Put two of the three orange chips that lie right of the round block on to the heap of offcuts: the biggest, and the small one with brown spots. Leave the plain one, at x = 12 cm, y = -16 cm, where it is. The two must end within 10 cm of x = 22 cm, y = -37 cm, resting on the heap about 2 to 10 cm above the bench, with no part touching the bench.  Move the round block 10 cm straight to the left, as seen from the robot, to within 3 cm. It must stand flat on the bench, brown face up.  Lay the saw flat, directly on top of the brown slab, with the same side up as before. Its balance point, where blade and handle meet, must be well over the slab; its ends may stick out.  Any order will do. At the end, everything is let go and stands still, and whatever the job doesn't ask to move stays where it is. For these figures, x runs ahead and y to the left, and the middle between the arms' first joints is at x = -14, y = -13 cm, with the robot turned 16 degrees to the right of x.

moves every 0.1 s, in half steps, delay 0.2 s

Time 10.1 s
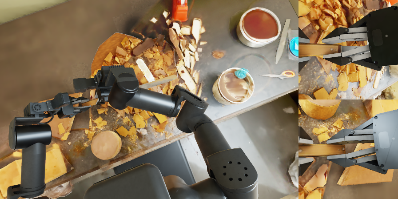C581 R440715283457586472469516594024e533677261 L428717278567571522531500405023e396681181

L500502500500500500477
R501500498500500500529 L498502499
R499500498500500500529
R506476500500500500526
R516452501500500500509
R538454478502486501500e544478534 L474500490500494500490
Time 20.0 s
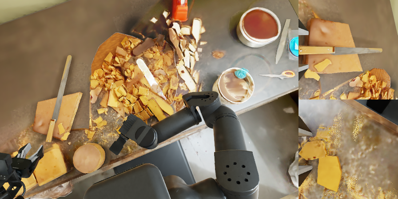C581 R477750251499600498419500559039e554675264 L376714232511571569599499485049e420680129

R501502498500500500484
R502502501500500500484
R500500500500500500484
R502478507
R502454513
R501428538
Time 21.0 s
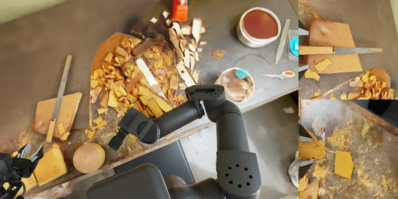C581 R478736258499600498419501559031e556669270 L376714232511571569599499485049e420680129

R510484614
R512492614
R514492615
R513492612
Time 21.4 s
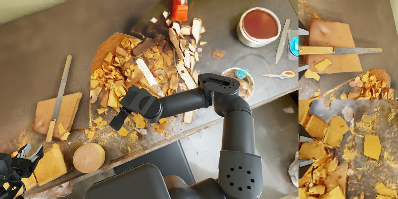C581 R480731278499600498419501558031e562662274 L376714232511571569599499485049e420680129

R513490612
R511492610
R512494606
R508512573
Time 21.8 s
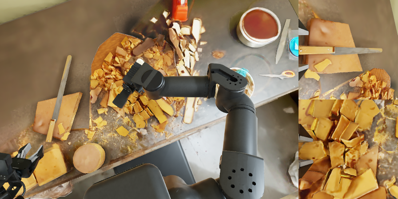C581 R483731300499600498419500558031e562658277 L376714232511571569599499485049e420680129

R503526545
R500520515
R501508502
hold
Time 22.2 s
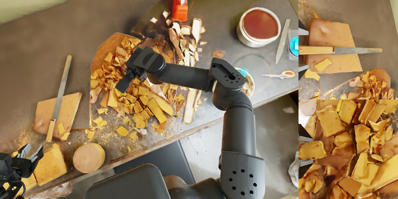C581 R484734313499600499419499559031e560656278 L376714232511571569599499485049e420680129

hold
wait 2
R499502498500500500518
R499504498500500500518
R500502500500500500514
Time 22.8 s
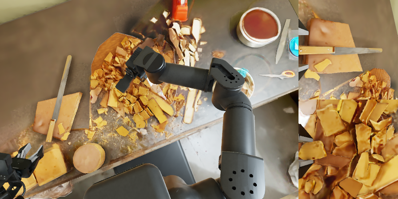C581 R484734313499600499419500559032e559656278 L376714232511571569599499485049e420680129

hold
hold
hold
hold
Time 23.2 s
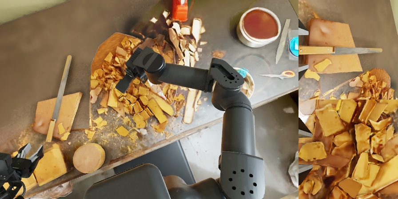C581 R484735313499600499419500559047e560656278 L376714232511571569599499485049e420680129

R499476489
R500454479
R496464444501494502510
R495486411502492501510
R499504385498490499515
R500510381498490501510
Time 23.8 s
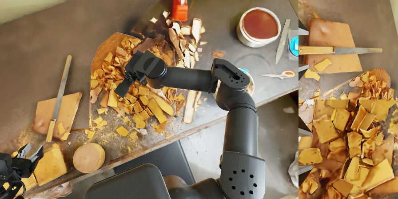C581 R484728303499600500418499558056e564656277 L376714232511571569599499485049e420680129

R501518385496490501516
R499526383493488502511
R499534389491488503517
R499542391491488503512
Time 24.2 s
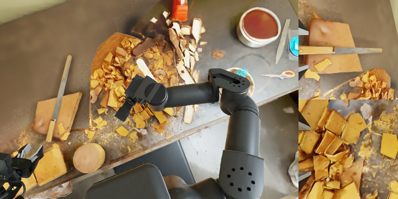C581 R483731280497600498414499552074e567661274 L376714232511571569599499485049e420680129

R500538410491490503514
R500532423491492503509
R501516463496496501505e503520482
R501506484e501512488
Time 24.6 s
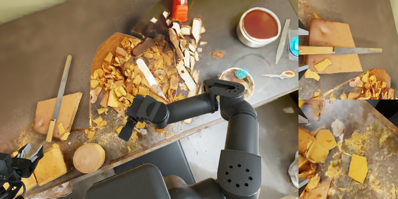C581 R483739262495600492411499546091e568666270 L376714232511571569599499485049e420680129

hold
hold
hold
hold
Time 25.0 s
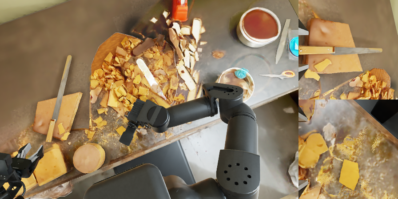C581 R483740260495599490411500545092e568668268 L376714232511571569599499485049e420680129

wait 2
R500522500500504500500
R498546499500508500500
R501552496500508500500
R502546494
R503534497
R501526496
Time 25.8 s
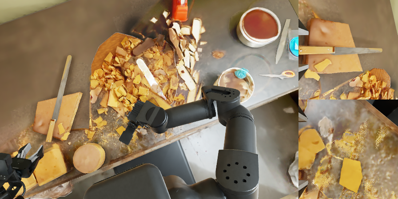C581 R483747260494599491413499549092e567671266 L376714232511571569599499485049e420680129

R499514496500500500465
R498506491498500499465
R499502496500500500475
R499500498499500502482
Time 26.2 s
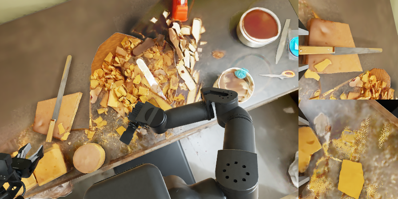C581 R483751260495599491413500549079e566672265 L376714232511571569599499485049e420680129

R501498498500500500482
R501500498500500500482
hold
R501476498
R498454499
R502430521
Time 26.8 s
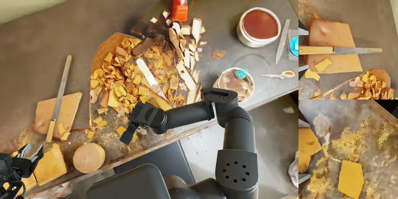C581 R483750258495599490413500549076e567671265 L376714232511571569599499485049e420680129

R509416540
R517428570
R519444589
R523466611506504502490
